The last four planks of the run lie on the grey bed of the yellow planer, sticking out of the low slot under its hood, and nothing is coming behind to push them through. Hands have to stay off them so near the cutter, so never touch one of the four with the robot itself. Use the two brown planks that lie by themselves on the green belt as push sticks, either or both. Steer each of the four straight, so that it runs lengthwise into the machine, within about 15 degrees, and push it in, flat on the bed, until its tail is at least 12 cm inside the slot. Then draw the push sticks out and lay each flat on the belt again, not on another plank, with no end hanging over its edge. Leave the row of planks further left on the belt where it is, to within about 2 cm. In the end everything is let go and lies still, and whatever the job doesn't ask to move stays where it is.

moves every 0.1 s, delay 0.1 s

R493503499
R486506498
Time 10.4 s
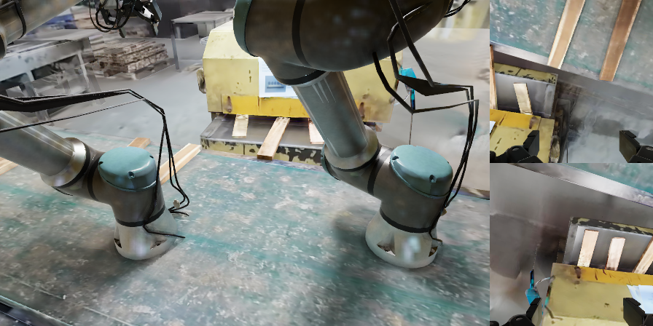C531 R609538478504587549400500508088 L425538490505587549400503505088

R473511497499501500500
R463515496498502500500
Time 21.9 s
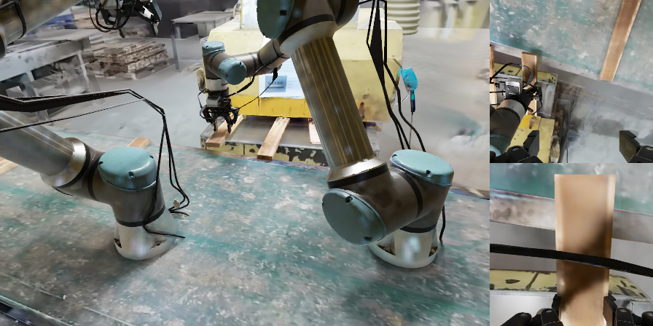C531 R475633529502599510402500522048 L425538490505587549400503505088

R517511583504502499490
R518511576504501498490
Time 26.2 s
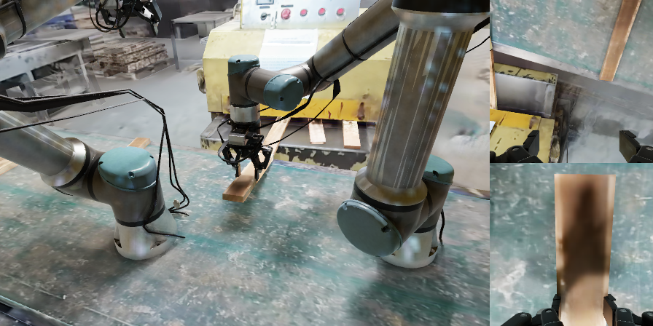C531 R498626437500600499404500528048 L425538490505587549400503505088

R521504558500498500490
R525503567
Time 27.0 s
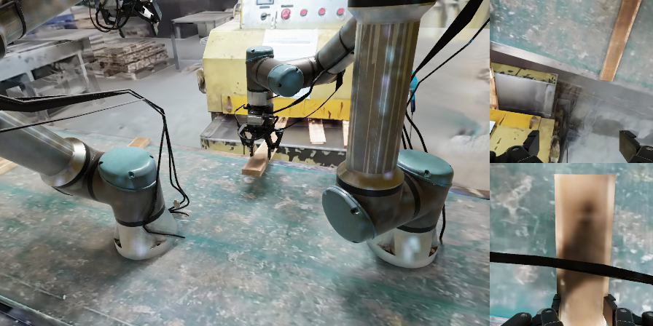C531 R510627468500600500403500525048 L425538490505587549400503505088

R525511585505499498490
R524512585506499499490
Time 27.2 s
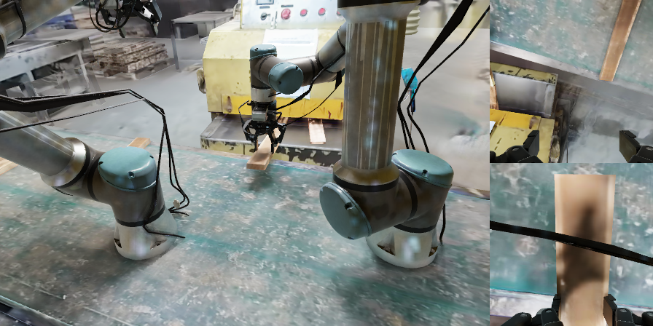C531 R513628478500600501403500524048 L425538490505587549400503505088

R523512585506500499490
R522512585506500499490
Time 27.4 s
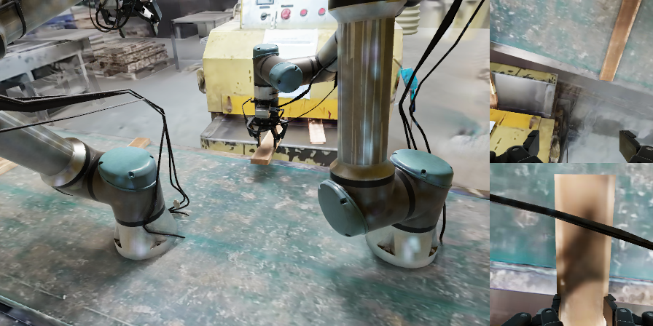C531 R515630488501600504403500524048 L425538490505587549400503505088

R522511586505500499490
R522511586505500498490
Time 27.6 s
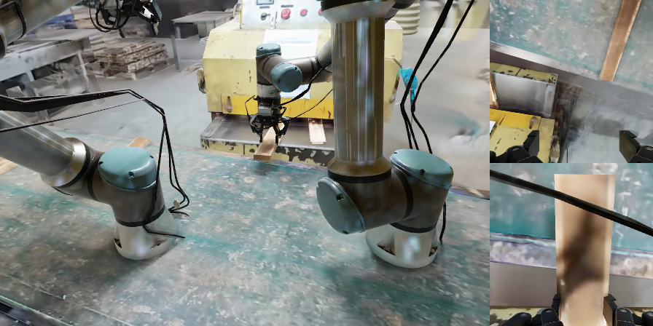C531 R518631499501600506403500524048 L425538490505587549400503505088

R522510586504500498490
R522510586504500498490
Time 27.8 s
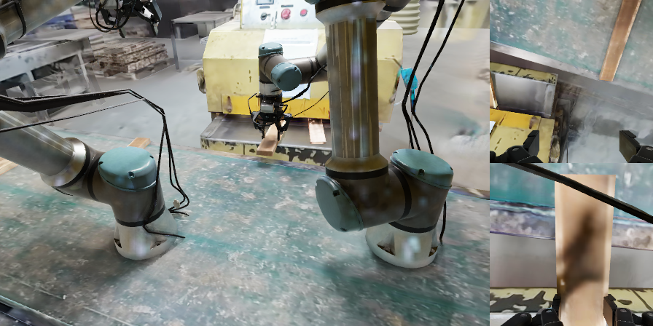C531 R520632509502600508403500524048 L425538490505587549400503505088

R522510586504500499490
R522510585504500499490
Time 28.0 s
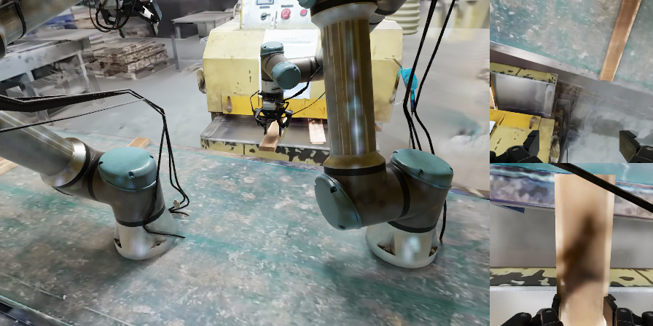C531 R523633519503599510403500524048 L425538490505587549400503505088

R520509577504500499490
R518508569504500499490
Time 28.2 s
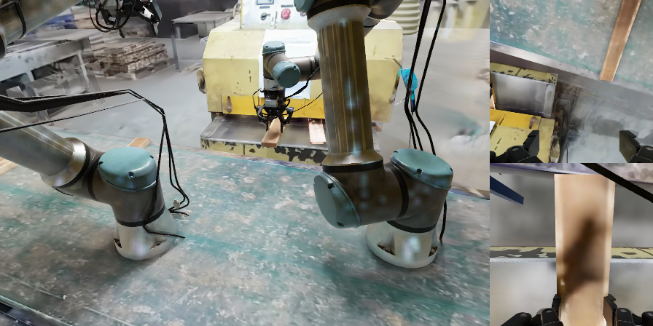C531 R525634529503599512403500524048 L425538490505587549400503505088

R513506550
R509505532
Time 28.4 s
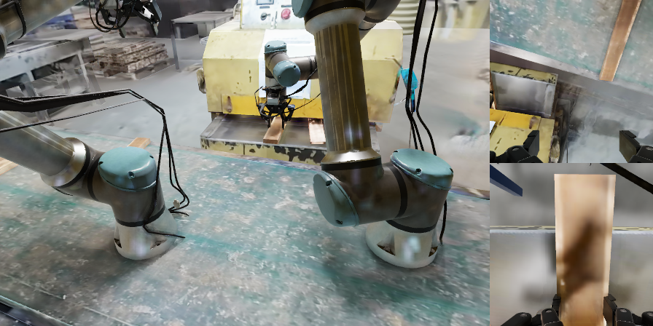C531 R528635538503599513403500524048 L425538490505587549400503505088

R501501502500499500490
R495499476498499500490
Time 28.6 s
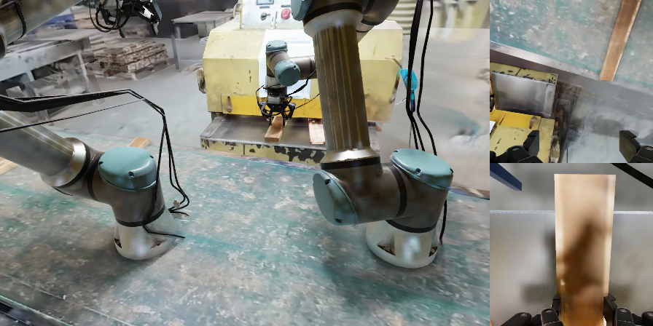C531 R529636542503599514403500524048 L425538490505587549400503505088

R487495444497499501490
R479491418496500501490
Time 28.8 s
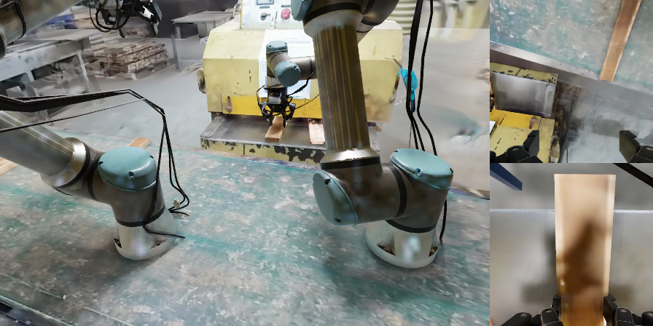C531 R529636541503599514403500524048 L425538490505587549400503505088

R474488399495500501490
R472487389495500501490
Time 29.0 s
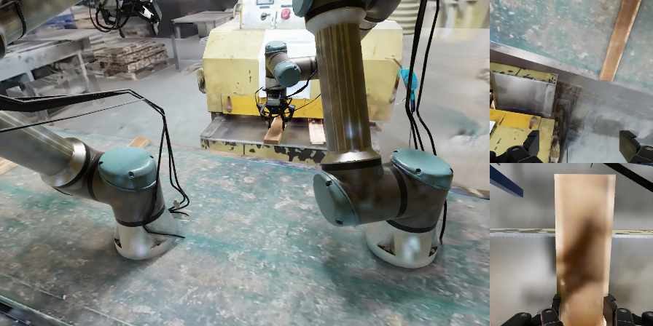C531 R527635532503599512403500524048 L425538490505587549400503505088

R477486383495499501490
R482487379495498501490
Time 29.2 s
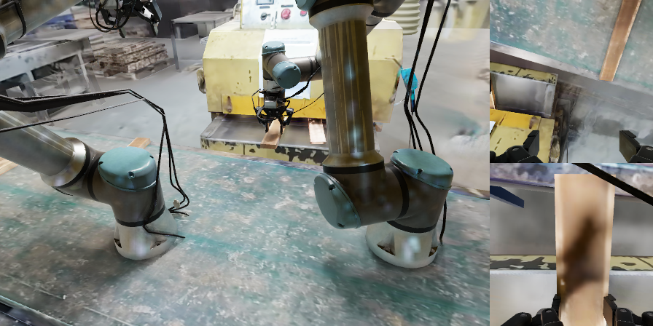C531 R523633519502599510403500524048 L425538490505587549400503505088

R496488378495496501490
R508489377495495501490
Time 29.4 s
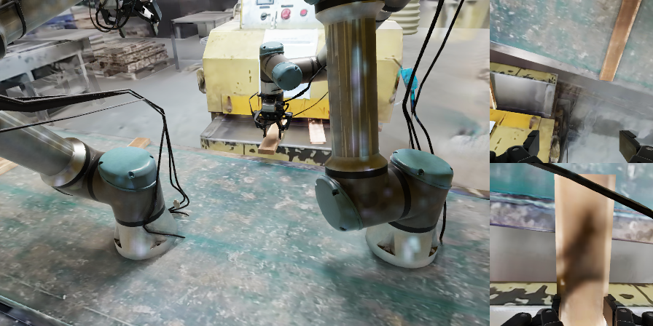C531 R521631505502600508403500523048 L425538490505587549400503505088

R521491378496493501490
R529492380496492501490
